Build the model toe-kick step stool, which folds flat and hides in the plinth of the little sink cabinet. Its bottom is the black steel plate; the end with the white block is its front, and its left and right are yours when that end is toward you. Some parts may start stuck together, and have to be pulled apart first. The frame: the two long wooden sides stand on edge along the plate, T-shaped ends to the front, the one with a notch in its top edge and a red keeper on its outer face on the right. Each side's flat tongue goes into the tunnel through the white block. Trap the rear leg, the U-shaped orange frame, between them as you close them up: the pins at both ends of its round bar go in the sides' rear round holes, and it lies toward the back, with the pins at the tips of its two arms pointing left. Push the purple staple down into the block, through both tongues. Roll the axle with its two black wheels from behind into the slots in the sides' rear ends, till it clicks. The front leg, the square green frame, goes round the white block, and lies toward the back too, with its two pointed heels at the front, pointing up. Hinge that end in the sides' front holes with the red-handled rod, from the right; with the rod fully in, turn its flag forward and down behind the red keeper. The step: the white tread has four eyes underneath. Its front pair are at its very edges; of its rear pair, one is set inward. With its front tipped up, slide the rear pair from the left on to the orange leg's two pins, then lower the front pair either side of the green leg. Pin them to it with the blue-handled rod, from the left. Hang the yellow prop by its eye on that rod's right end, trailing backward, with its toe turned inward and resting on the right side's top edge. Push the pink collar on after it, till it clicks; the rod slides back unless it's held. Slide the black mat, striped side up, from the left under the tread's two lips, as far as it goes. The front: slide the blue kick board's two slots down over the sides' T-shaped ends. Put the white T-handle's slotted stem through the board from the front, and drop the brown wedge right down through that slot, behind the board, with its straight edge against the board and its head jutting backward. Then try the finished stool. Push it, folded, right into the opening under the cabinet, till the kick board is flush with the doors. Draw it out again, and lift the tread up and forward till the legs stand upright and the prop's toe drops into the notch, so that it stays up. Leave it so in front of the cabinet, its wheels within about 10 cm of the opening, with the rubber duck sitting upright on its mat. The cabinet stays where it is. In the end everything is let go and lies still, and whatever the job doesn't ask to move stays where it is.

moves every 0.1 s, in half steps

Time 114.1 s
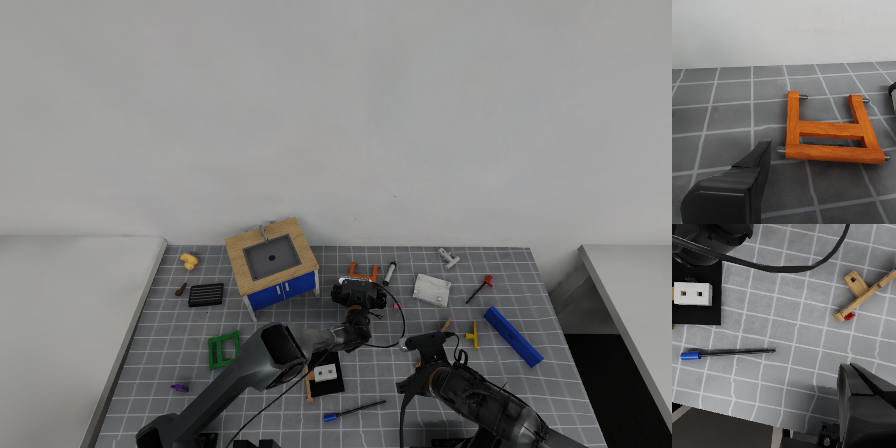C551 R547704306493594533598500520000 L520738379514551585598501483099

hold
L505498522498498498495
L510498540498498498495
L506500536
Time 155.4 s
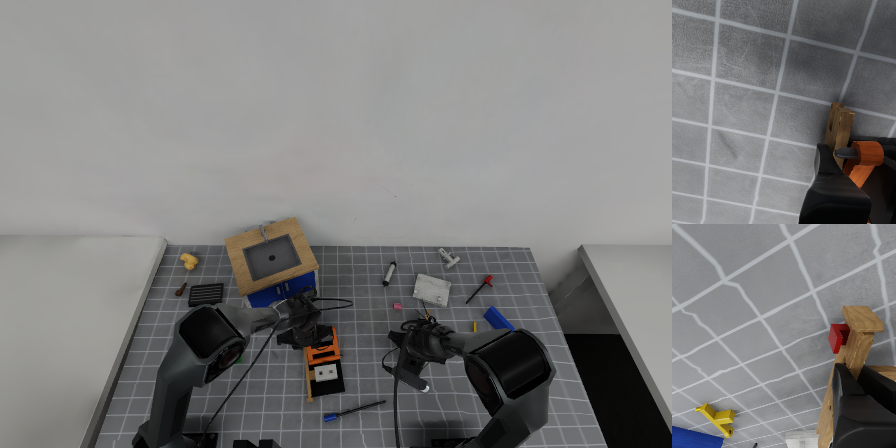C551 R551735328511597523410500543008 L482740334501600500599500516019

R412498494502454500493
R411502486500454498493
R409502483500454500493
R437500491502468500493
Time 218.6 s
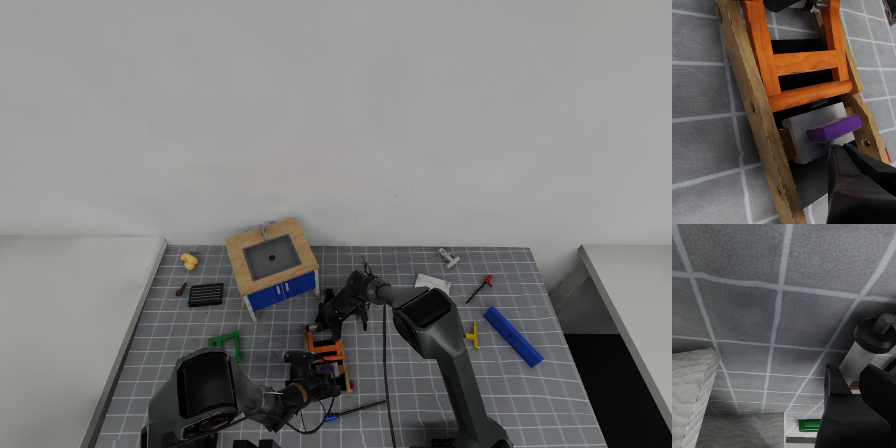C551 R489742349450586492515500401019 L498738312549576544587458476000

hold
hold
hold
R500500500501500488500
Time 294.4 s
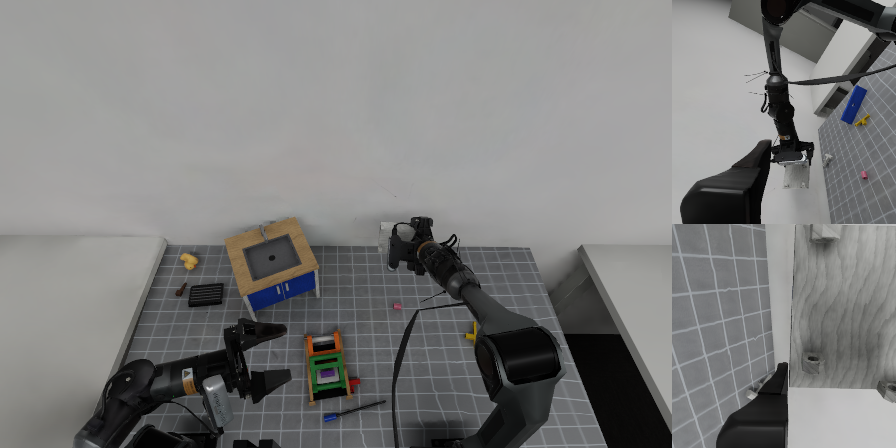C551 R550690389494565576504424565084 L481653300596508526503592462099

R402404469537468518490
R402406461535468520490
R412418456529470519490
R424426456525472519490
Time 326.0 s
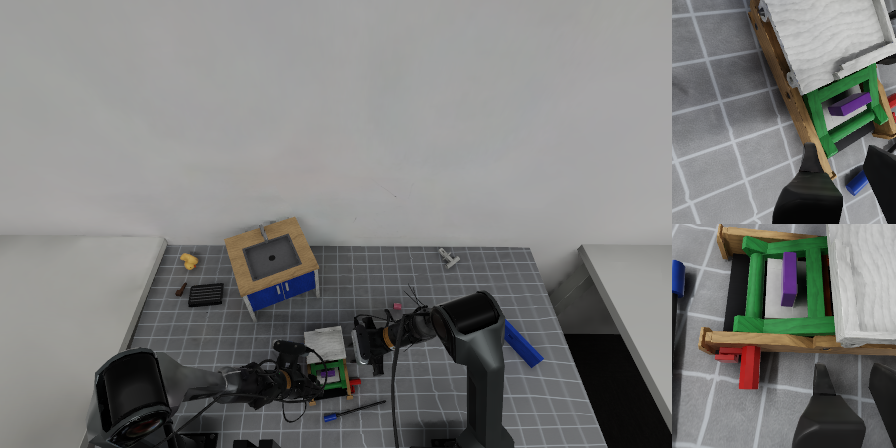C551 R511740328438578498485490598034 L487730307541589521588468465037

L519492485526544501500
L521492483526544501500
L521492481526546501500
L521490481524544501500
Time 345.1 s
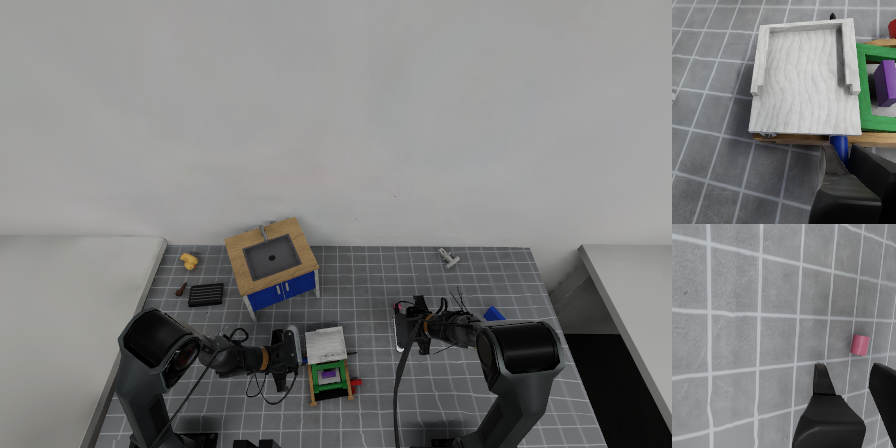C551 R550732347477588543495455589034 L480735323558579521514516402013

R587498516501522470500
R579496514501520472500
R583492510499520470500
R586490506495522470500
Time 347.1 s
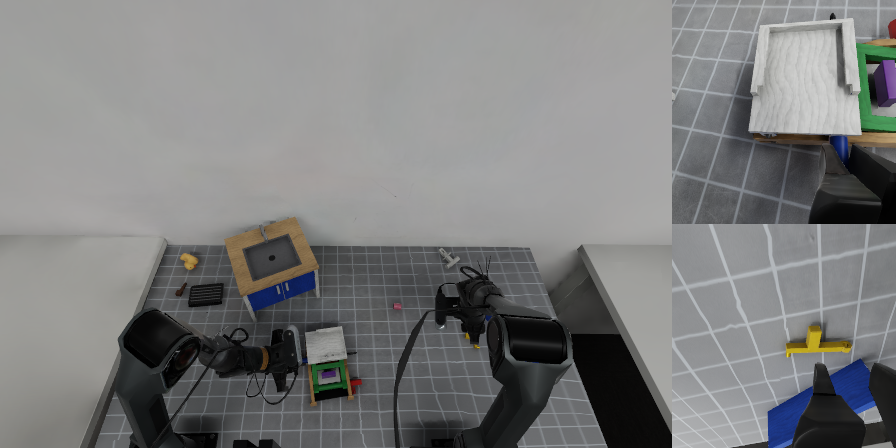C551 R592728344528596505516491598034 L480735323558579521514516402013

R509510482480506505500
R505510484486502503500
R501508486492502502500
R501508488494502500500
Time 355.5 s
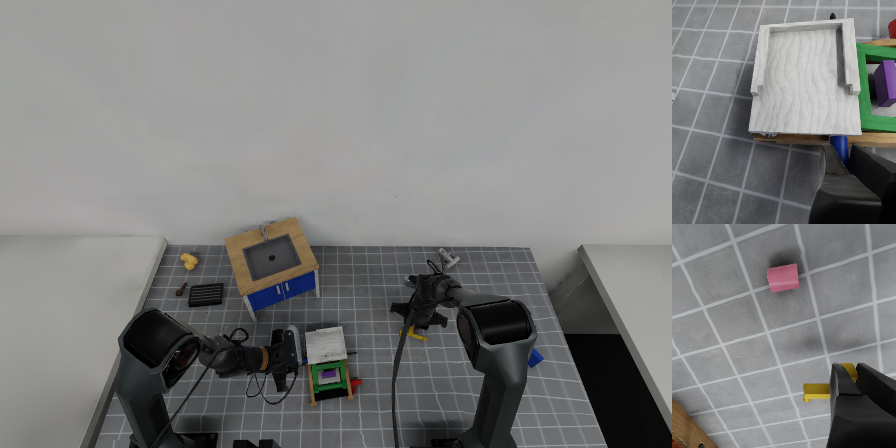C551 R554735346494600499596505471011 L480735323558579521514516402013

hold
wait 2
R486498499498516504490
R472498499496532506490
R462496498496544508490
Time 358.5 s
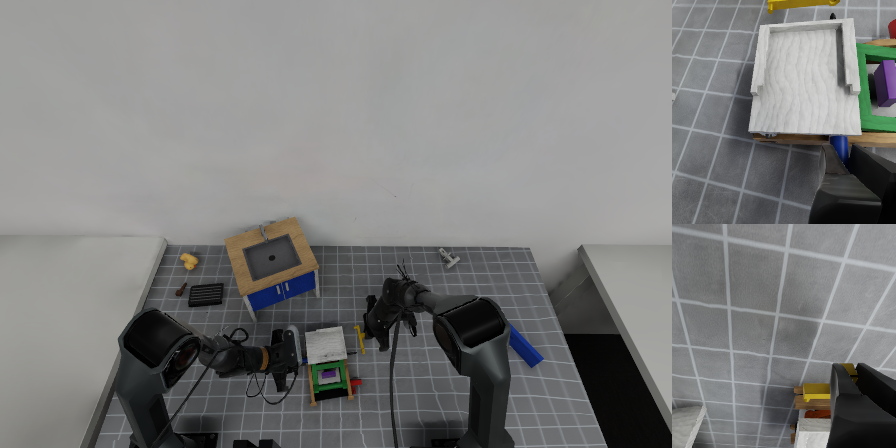C551 R523736340474596495517499401011 L480735323558579521514516402013

R498510502
R500510502
R502508504
R502508504
R502508504
R502508502
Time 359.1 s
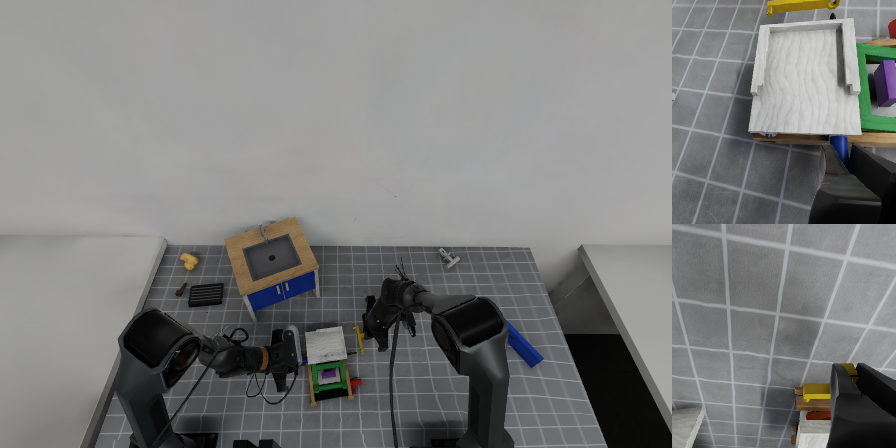C551 R523736340474596495517499401011 L480735323558579521514516402013

R502504502
R500502500
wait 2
R496502498
R492502496
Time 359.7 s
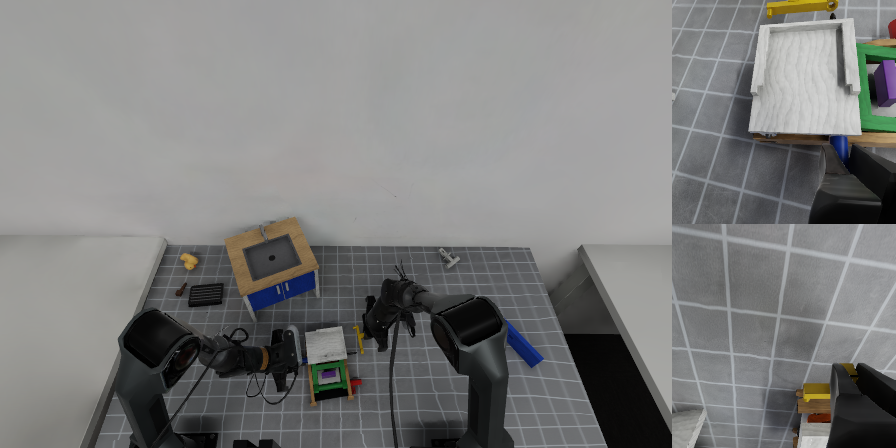C551 R523737340474597495516499401011 L480735323558579521514516402013

R488502497
R488502497
R490500499
R494500500
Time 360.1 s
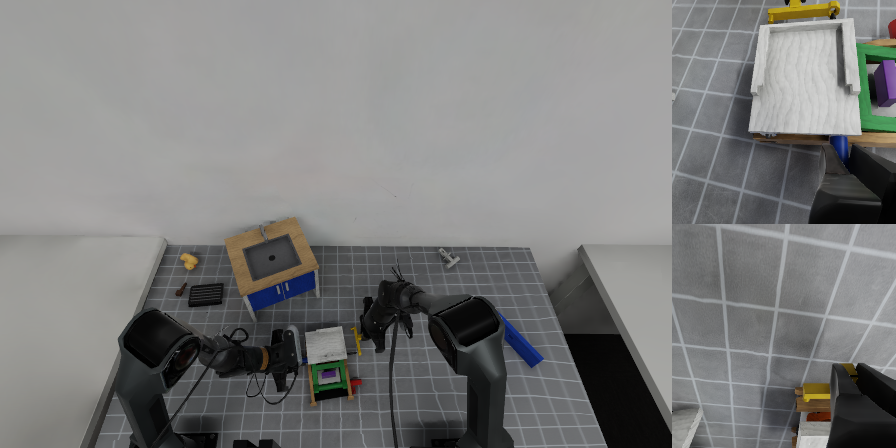C551 R521737340474597495516499401011 L480735323558579521514516402013

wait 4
R496498500
R494498498
R488498497
R486500497
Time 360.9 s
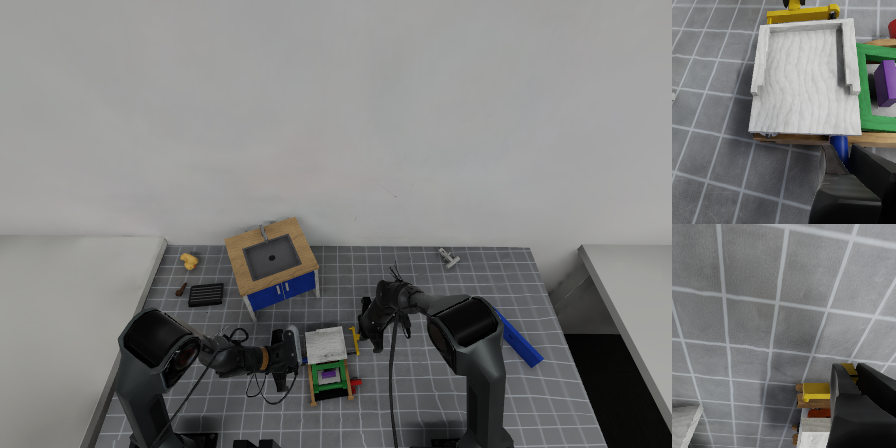C551 R519737339474596495516499401011 L480735323558579521514516402013

R484500497
R484500499
R484500499
R484500499
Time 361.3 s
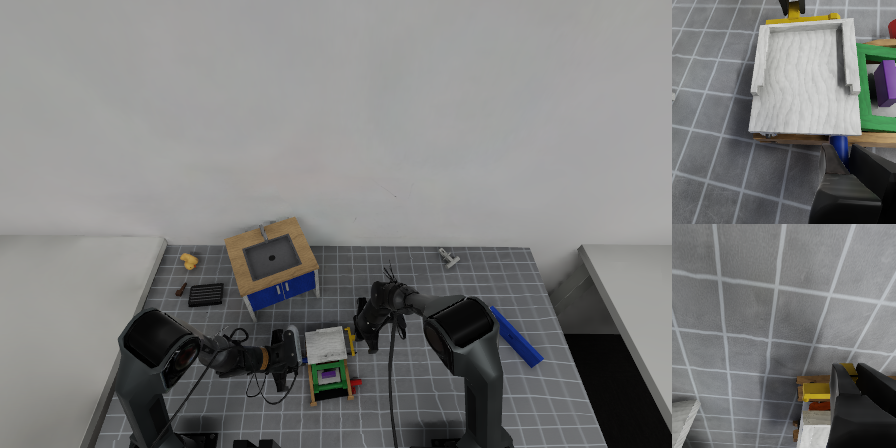C551 R516737339474596495516499401011 L480735323558579521514516402013

R484498499
R484500499
R486500499
R486498499
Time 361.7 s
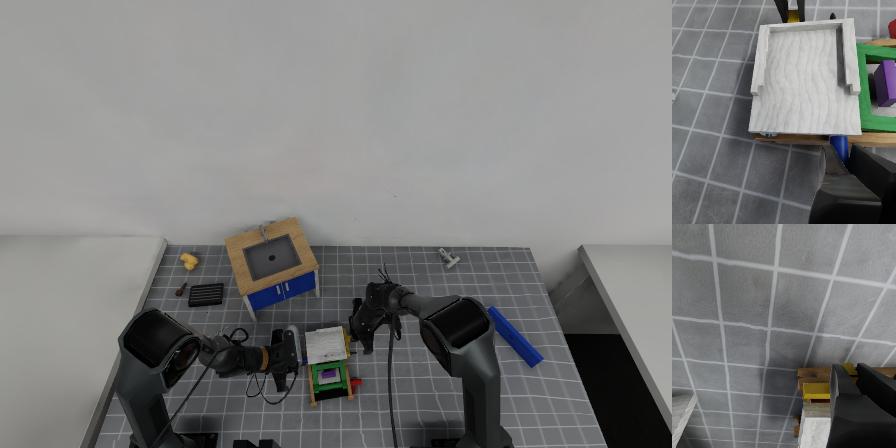C551 R513737338474596495515499401011 L480735323558579521514516402013

R490498500
hold
hold
hold
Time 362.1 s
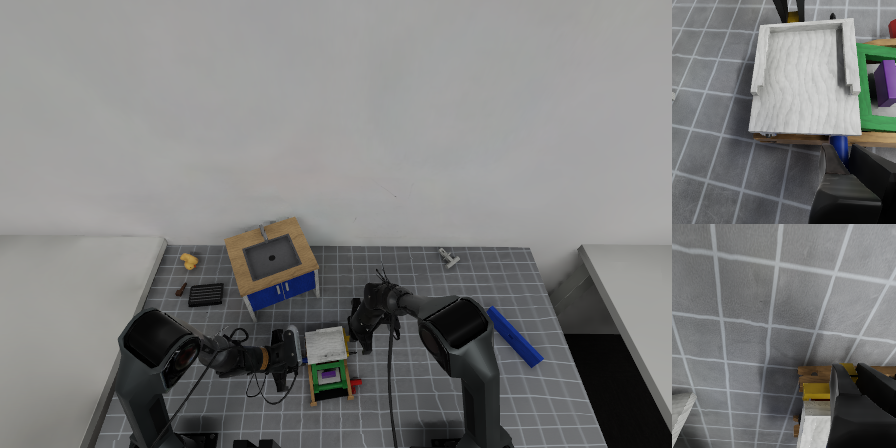C551 R513737339474597495516499401011 L480735323558579521515516402013

hold
hold
R498502500496502498490
R498504500490502499490
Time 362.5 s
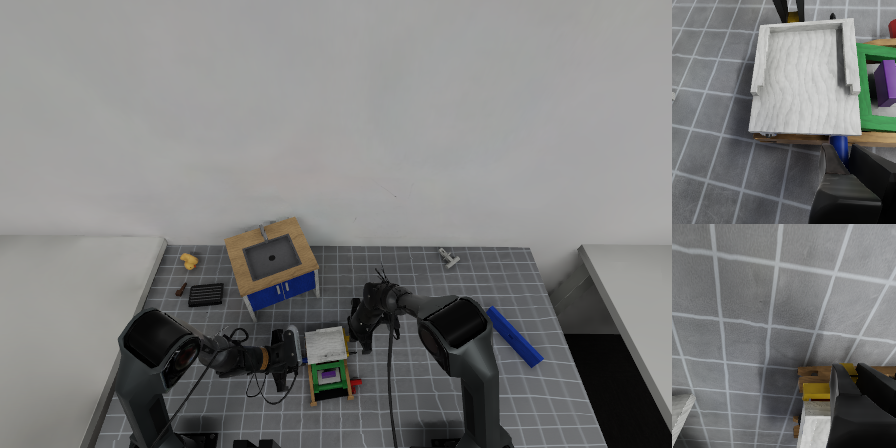C551 R513737339475597494516498401011 L480735323558579521515516402013

R498502500490502499490
R500502500494502500490
R500500500498502500516
R500500500498502502516
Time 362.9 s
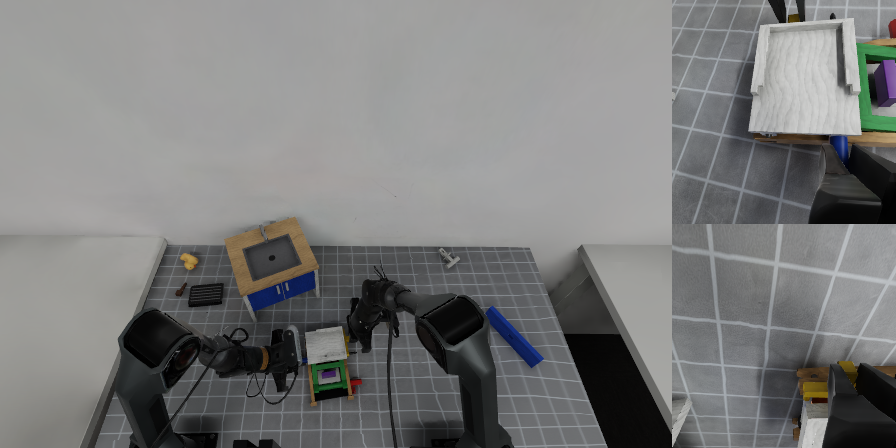C551 R513738339476597491516495401020 L480735323558579521515516402013

R500500500498502502512
hold
R504502498
R504502498
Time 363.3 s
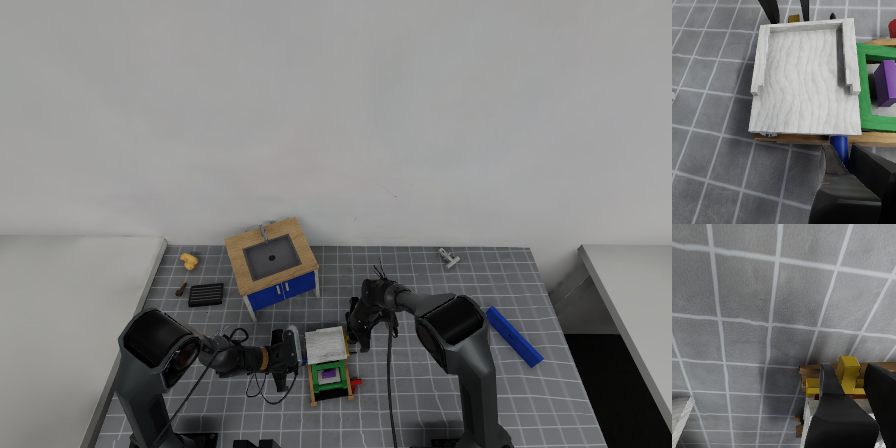C551 R512737339475596491515495401026 L480735323558579521515516402013

R504502498
R510478501
R518452503
R537448524502498498500
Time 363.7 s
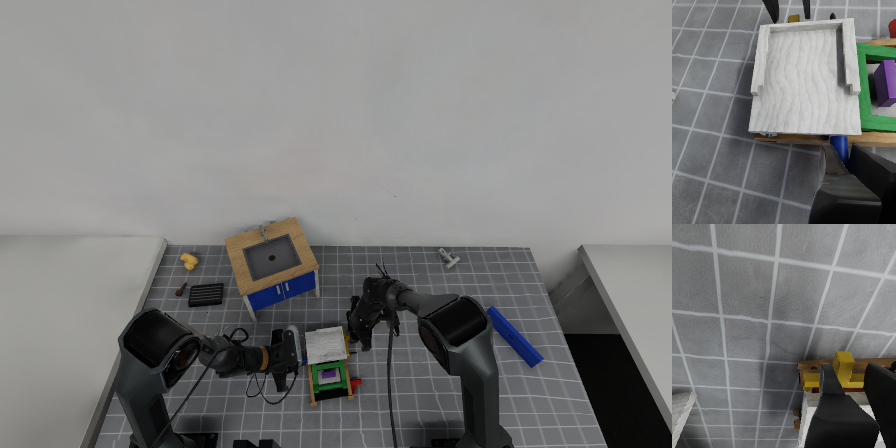C551 R513734339474596491516495401026 L480735323558579521515516402013

R552454545
R555468549504496498500
R561480551504494498500
R565488551502492498500
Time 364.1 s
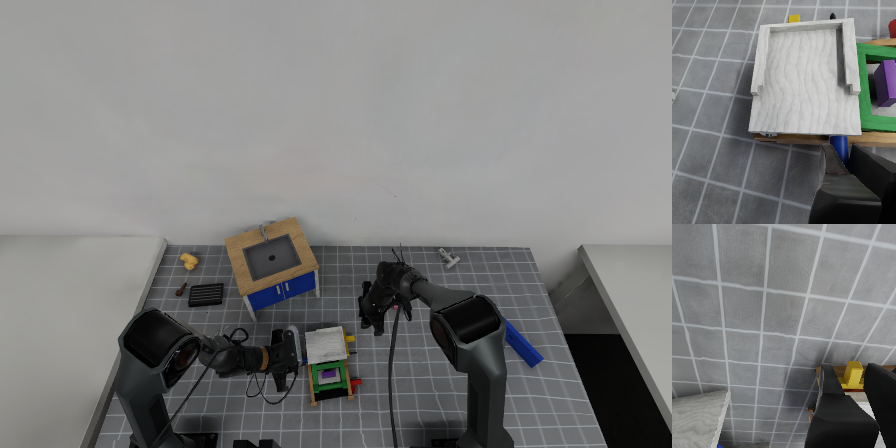C551 R521730348474596493516497401026 L480735323558579521515516402013

R571494553502492498500
R577498548502492498500
R578498546502492498500
R574498540500492498500
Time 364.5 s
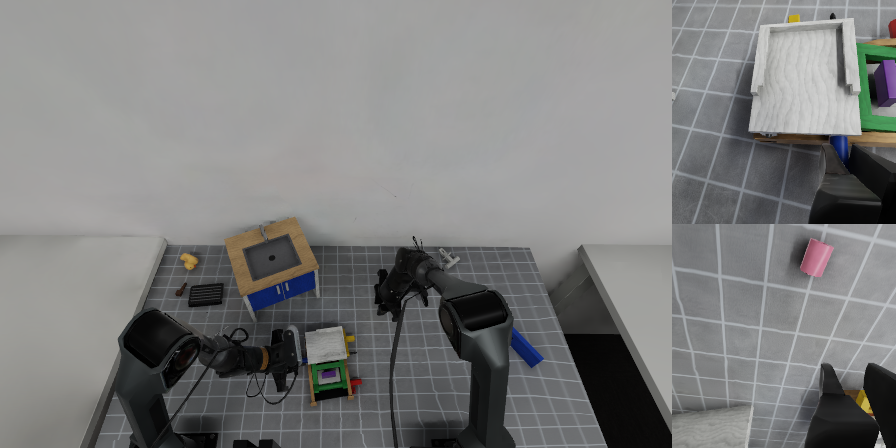C551 R533729357474596494519499402026 L480735323558579521515516402013

R555498527500494498500
R547498520500494498512
R543498514498494498512
R543496514498494498506
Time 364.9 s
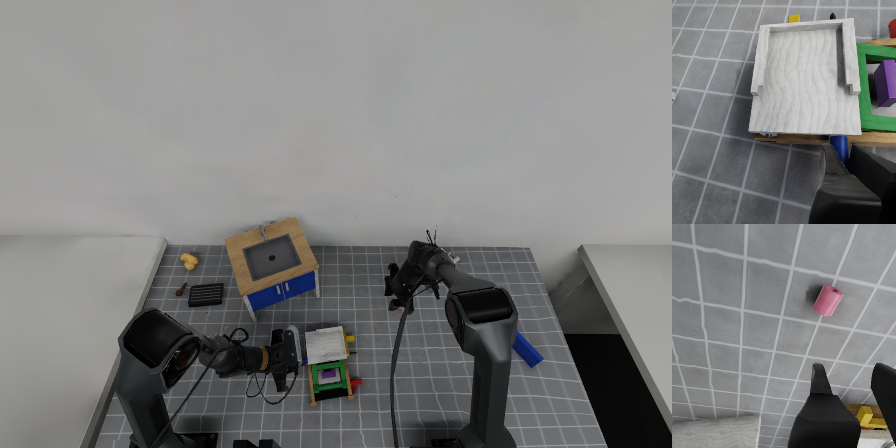C551 R540730361474596494521500402038 L480735323558579521515516402013

R539498512
R532498508
R528498507
R524498505
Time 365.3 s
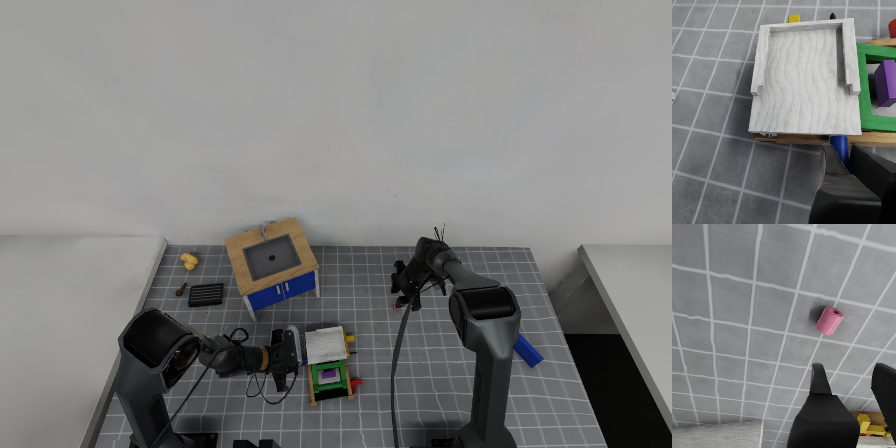C551 R544730363474596494521500402038 L480735323558579521515516402013

R524496505500496496500
R524496505
R524498503
R518498501
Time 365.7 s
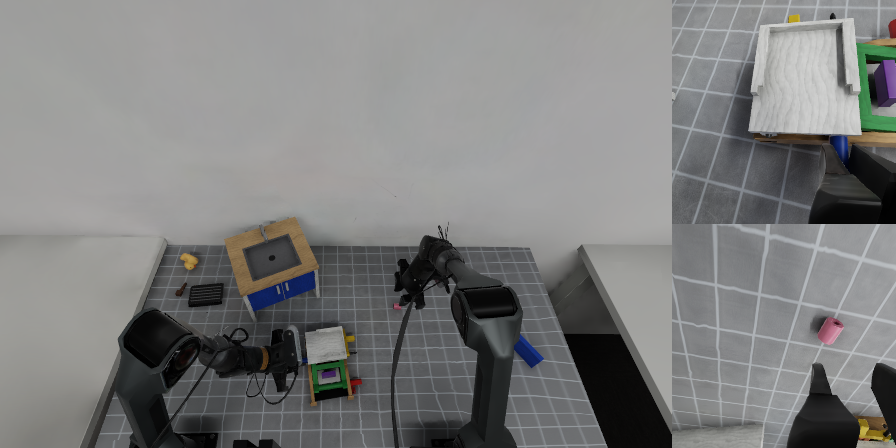C551 R547730365475597495522500402038 L480735323558579521515516402013

R512498499
R508498498
R508496498
R508496498
R508498498
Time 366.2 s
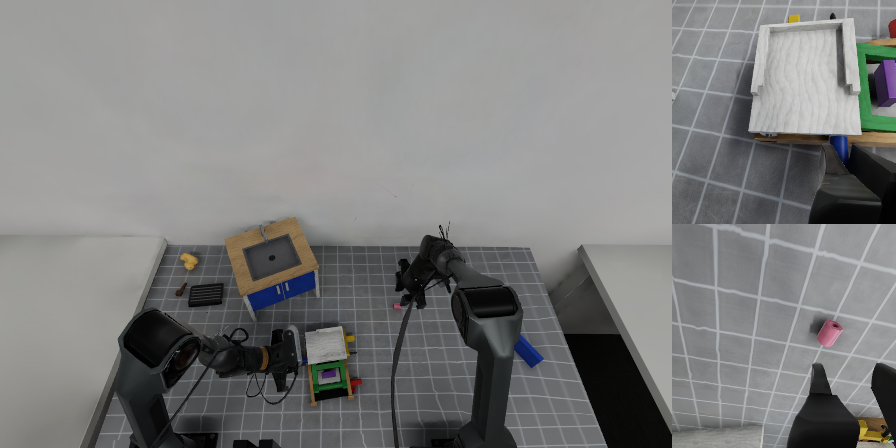C551 R548729364475597494523500403038 L480735323558579521515516402013

R506498498
R504498500
hold
hold
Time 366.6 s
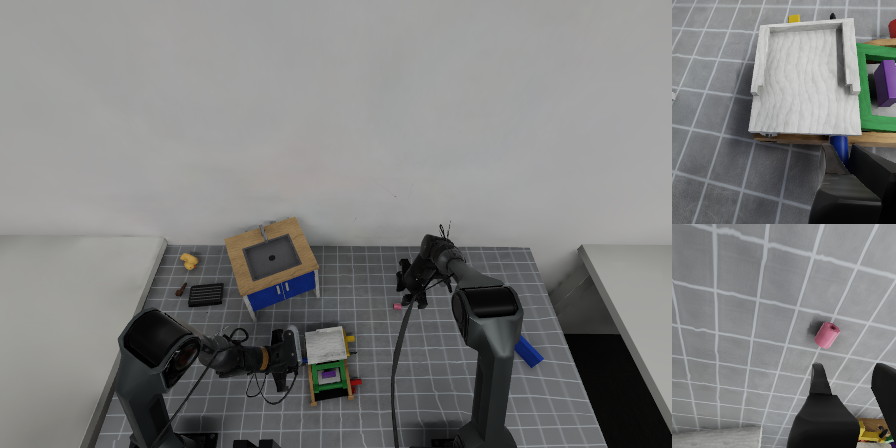C551 R548729364476597494523499403038 L480735323558579521515516402013

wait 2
R502510500500516502500
R506518500500530502500
R508526500500542502500
R506530502502548502500
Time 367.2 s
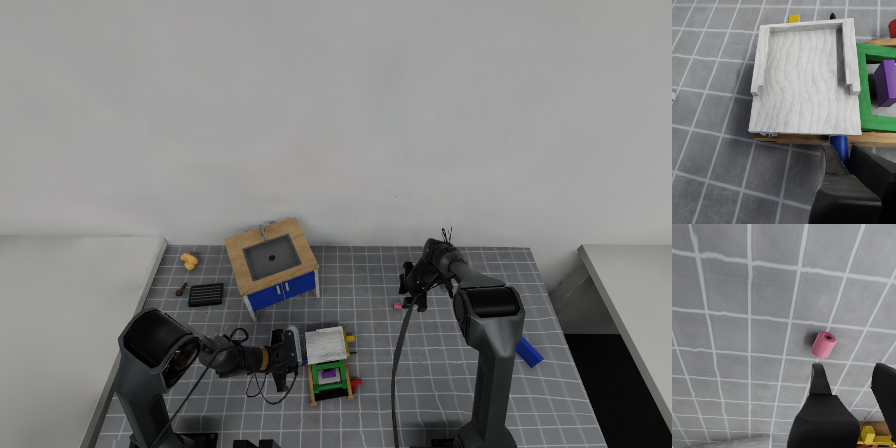C551 R550732363476597495510498401038 L480735323558579521514516402013

R500534504502542502500
R496536506502534502500
R494528506502524502500
R492528502502516502500
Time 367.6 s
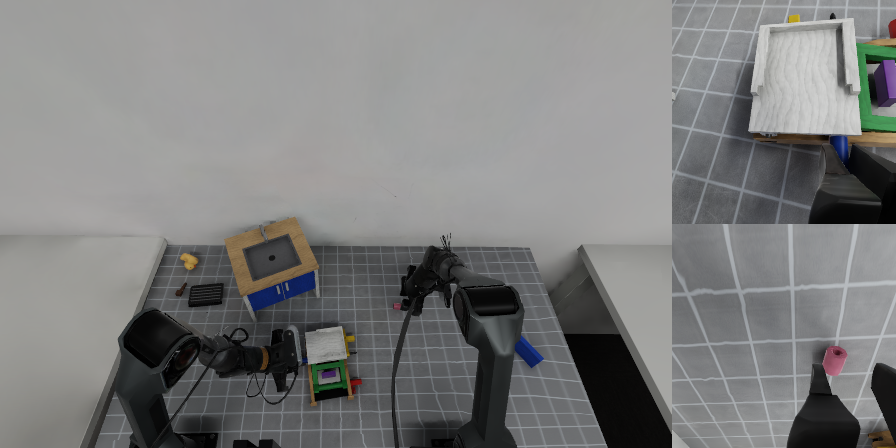C551 R550737364475597501494499400038 L480735323558579521514516402013

R490526500502510502500
R490526500500506502500
R490522500
R490520499
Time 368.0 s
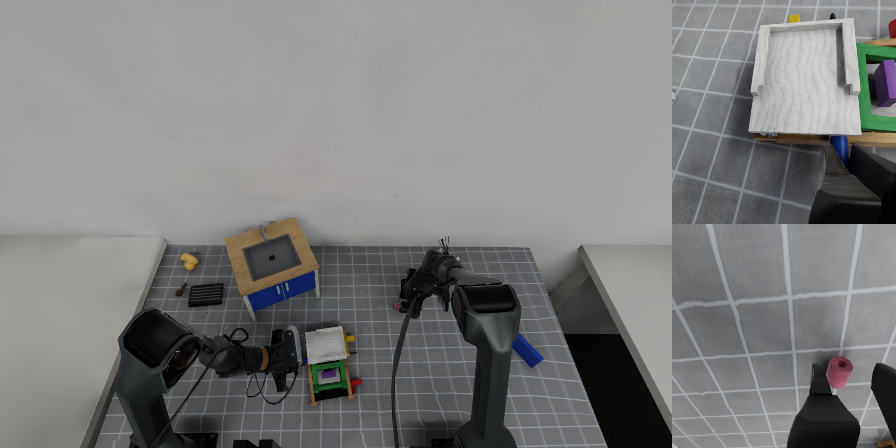C551 R550740364475597501491499400038 L480735323558579521514516402013

R488518501
R488520501
R488518501
R488514499
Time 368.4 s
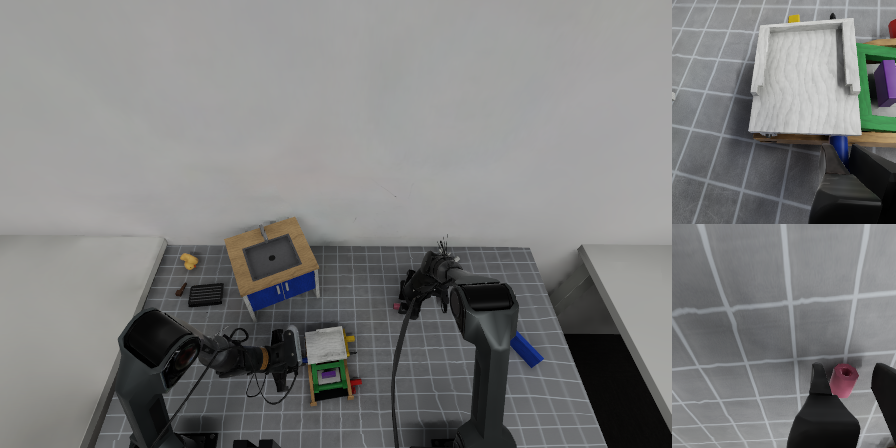C551 R550742364475597501490498400038 L480735323558579521514516402013

R490508499
R490506499
R490504499
R490506499
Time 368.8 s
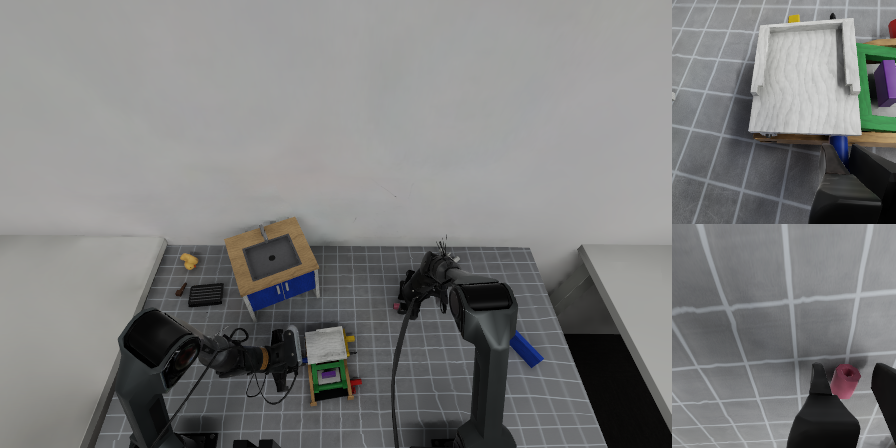C551 R549743365475597501490499400038 L480735323558579521514516402013

R492504498
R496504498
hold
R500500498500500500462
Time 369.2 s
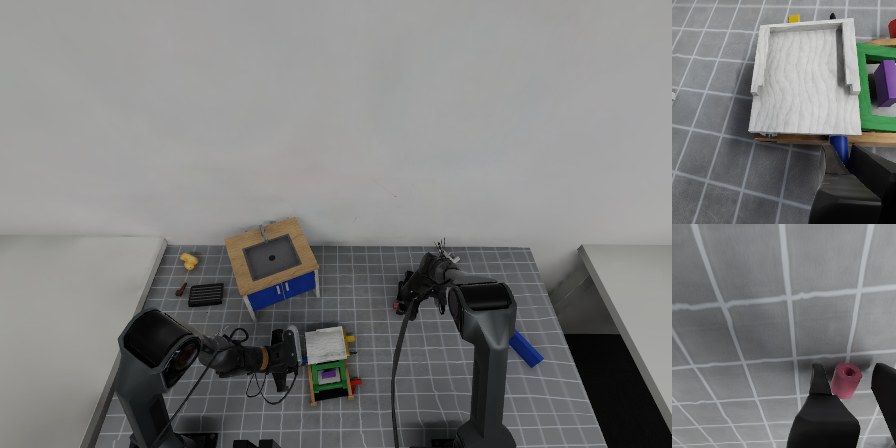C551 R549743364474597501490499401030 L480735323558579521514516402013

R500500500500500500462
R500500500500500500477
R500498500502500500484
R500498500500500500484
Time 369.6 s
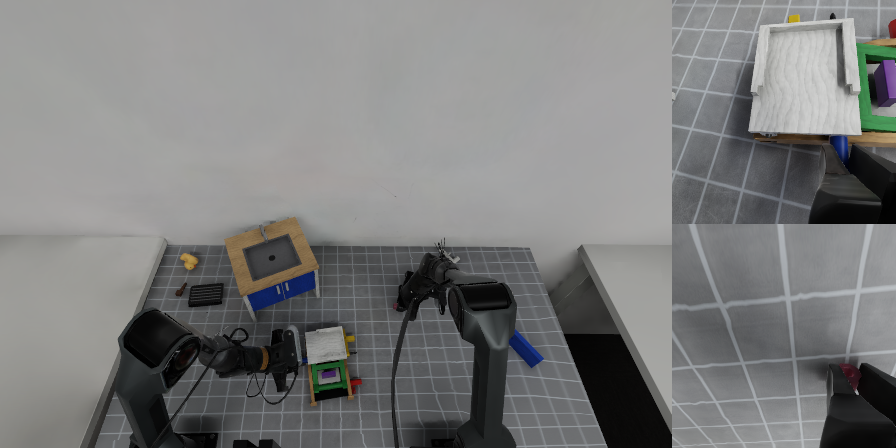C551 R549744364474597501490499401016 L480735323558579521514516402013

R500498500500500500484
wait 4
R496472496
R492446492500498500490
R471448471500492500490
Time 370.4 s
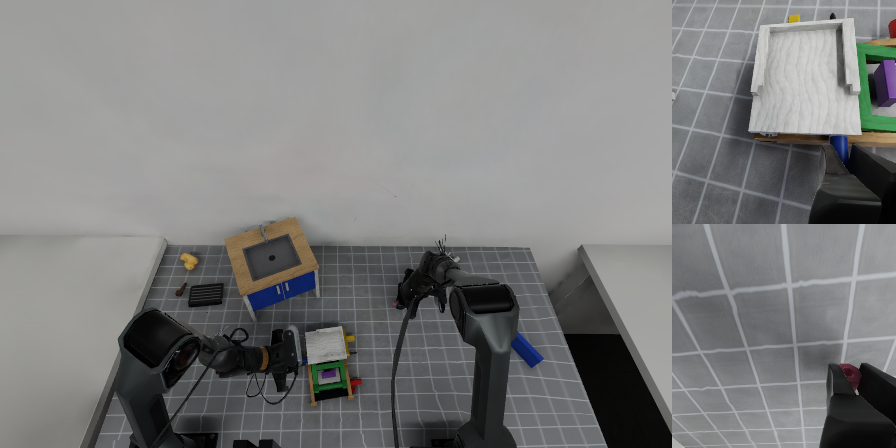C551 R547739364474596503490501400016 L480735323558579521514516402013

R453466448498488500490
R445484433496484500490
R459494450498488500490
R464494452500488500490
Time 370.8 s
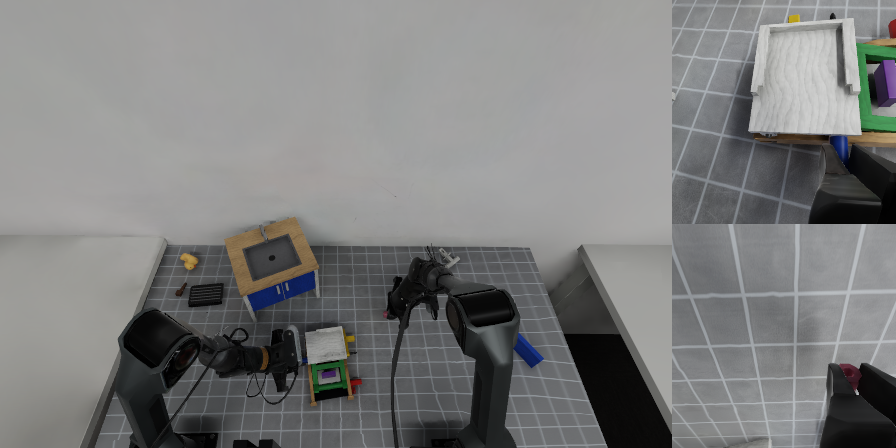C551 R539736354474597498499498400016 L480735323558579521514516402013

R459494448502488502490
R455496436502486502490
R464496452502490502490
R467496450502490502490
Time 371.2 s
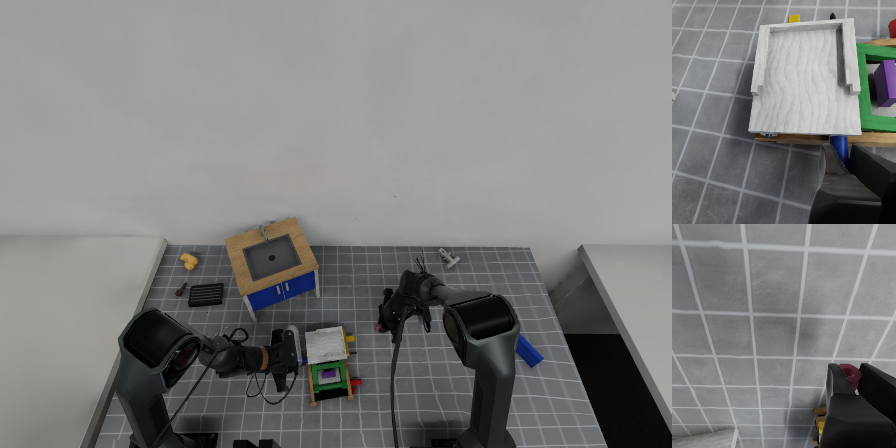C551 R533736344474596496506498400016 L480735323558579521514516402013

R469496445502488502490
R471496441502488500490
R473498447502488500490
R482496467502492500490
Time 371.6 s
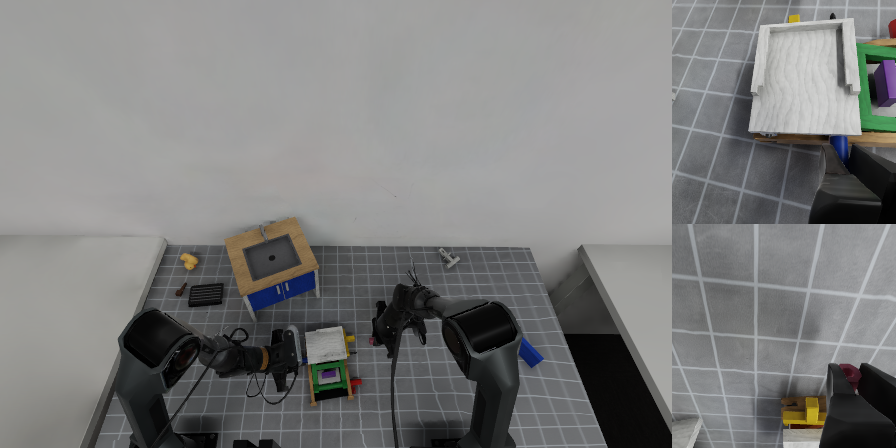C551 R528736335474596495512498401016 L480735323558579521514516402013

R483500477
R483500481502496502490
R483502481
R485502483
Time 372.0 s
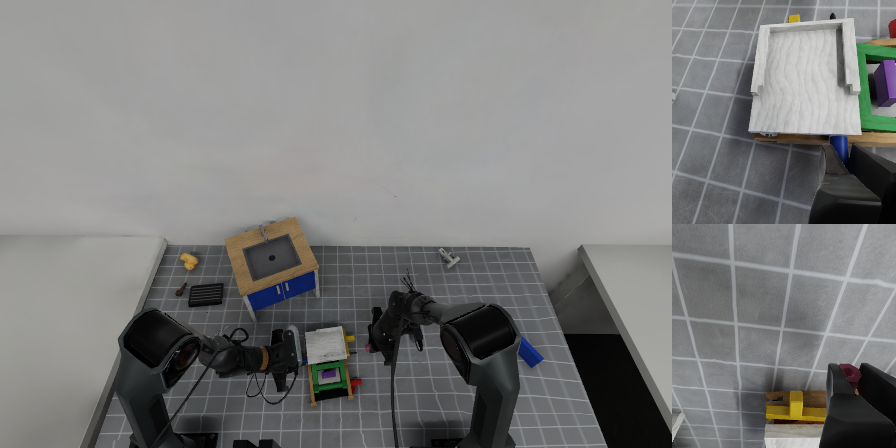C551 R526736331474596495515498401016 L480735323558579521514516402013

R485500487500498500490
R490498493
R490500497
R488502501
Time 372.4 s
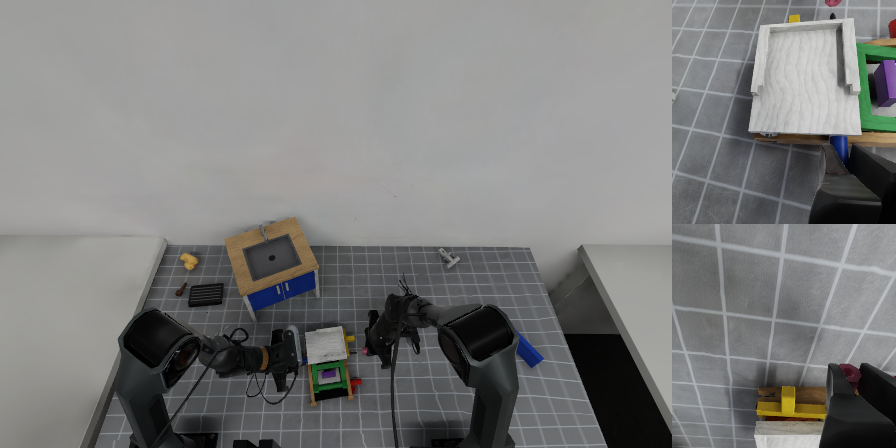C551 R524737330474596494516498401016 L480735323558579521514516402013

R486504501
R488504501
R492504502
R496504504
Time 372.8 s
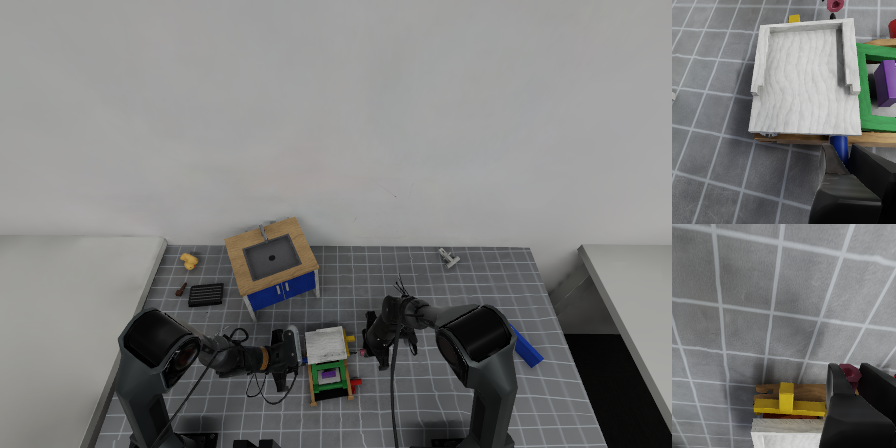C551 R522737329474596494517498401016 L480735323558579521514516402013

R496502504
R496502504
R496502504
R498500504
hold
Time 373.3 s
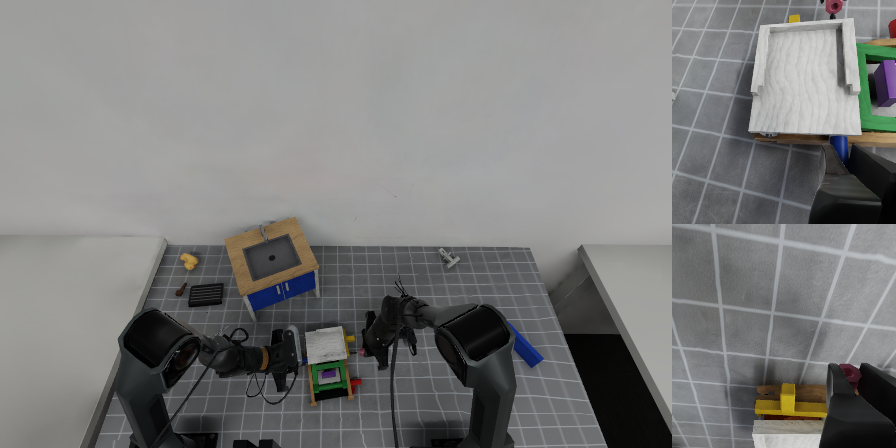C551 R522737329474596494516498401016 L480735323558579521514516402013

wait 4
R498502500
R494502500
R490502500
R488502499
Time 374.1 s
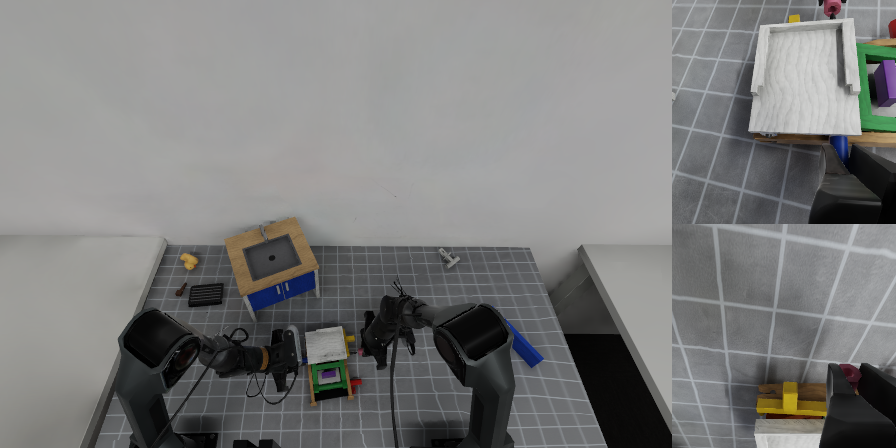C551 R521738330474596494516498401016 L480735323558579521514516402013

R492502498
hold
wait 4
R494500500
R490500499
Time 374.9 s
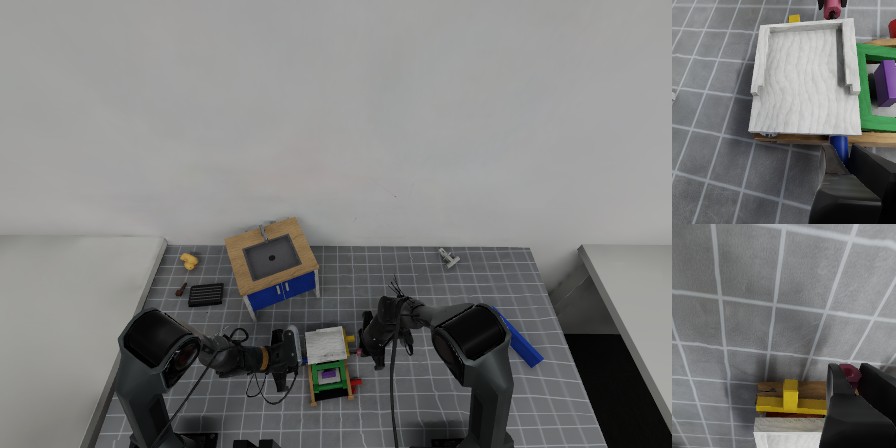C551 R520738329474596494516498401016 L480735323558579521514516402013

R486498499
R486498497
R486500497
R484500499
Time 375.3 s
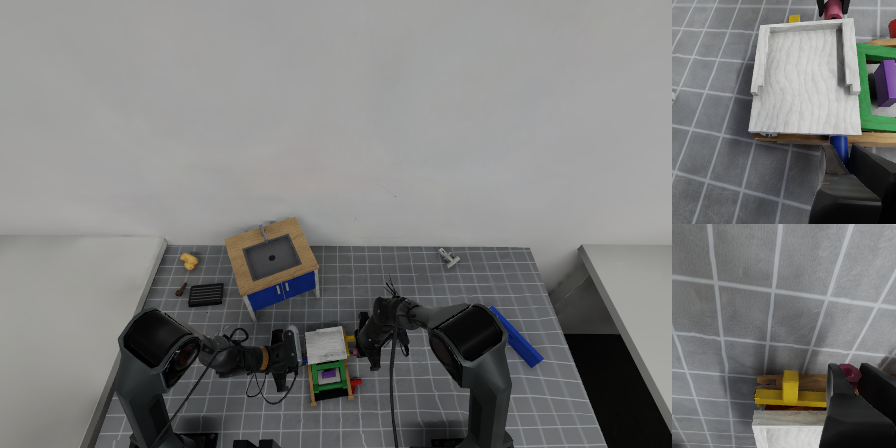C551 R517738329474596494515498401016 L480735323558579521515516402013

R486500499 L504498500
R486500499 L506498502
R484500499 L506498502
R482500499 L506498502
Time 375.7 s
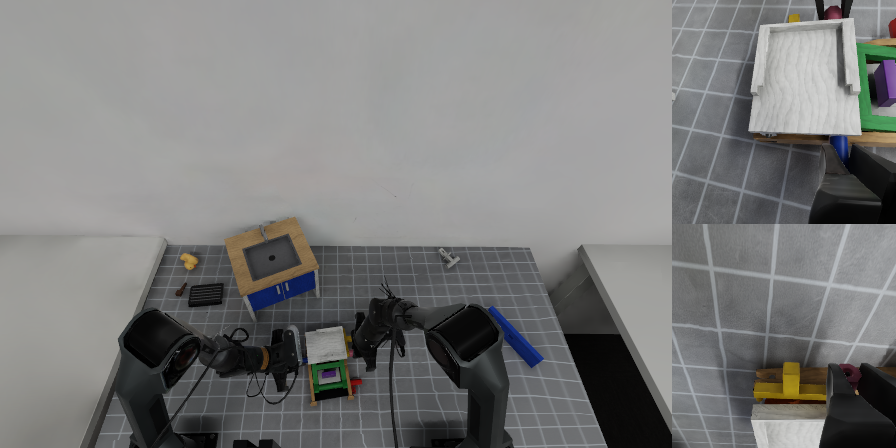C551 R515738329474596494515498401016 L480735323558579521514516402013

R488500499 L504500500
R492500498 L504498500
R492498498 L504498500
R492498500 L504500500
R492498500 L504500500
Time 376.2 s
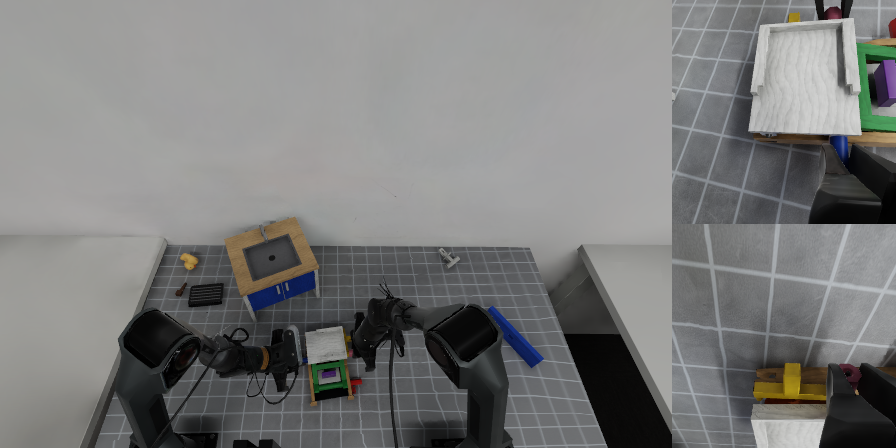C551 R515738329474597494515498401016 L480735323558579521515516402013

R492498500 L504498500
R492500498 L504498500
R492500500 L504500500
R494500498 L504500500
R494500498 L504498500
R494500498 L504498500
R494500498 L504500500
R494500498 L504500500
R494500498 L504498500
R494500498 L504498500
R494500498 L504500500
R494500498 L504500500
R498500500 L502498500
R504500500 L498498500
R502500500 L498500500500500498517
